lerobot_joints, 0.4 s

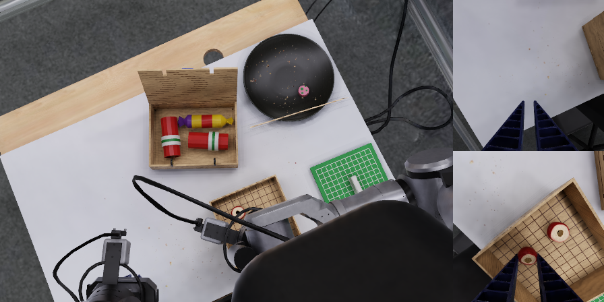R joints -28 -22 75 -108 -17 85 -55, 147 -11 72, 11 13 -99, 77 -64 0, 28. L joints -11 73 -62 -135 16 57 36, 174 226 131, 26 -15 -95, -44 -90 2, 16. Camera 171 29 1129, 15 -7 -99, -43 -90 0
{"right_j1.pos": -27.6, "right_j2.pos": -21.9, "right_j3.pos": 75.2, "right_j4.pos": -108.1, "right_j5.pos": -16.8, "right_j6.pos": 84.8, "right_j7.pos": -55.5, "right_grip.pos": 27, "left_j1.pos": -10.9, "left_j2.pos": 73.2, "left_j3.pos": -62.3, "left_j4.pos": -135.2, "left_j5.pos": 16.3, "left_j6.pos": 57.0, "left_j7.pos": 36.4, "left_grip.pos": 15}

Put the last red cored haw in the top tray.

{"right_j1.pos": -27.3, "right_j2.pos": -21.7, "right_j3.pos": 75.7, "right_j4.pos": -106.1, "right_j5.pos": -16.3, "right_j6.pos": 83.0, "right_j7.pos": -55.7, "right_grip.pos": 39, "left_j1.pos": -10.9, "left_j2.pos": 73.2, "left_j3.pos": -62.3, "left_j4.pos": -135.2, "left_j5.pos": 16.3, "left_j6.pos": 57.0, "left_j7.pos": 36.4, "left_grip.pos": 15}
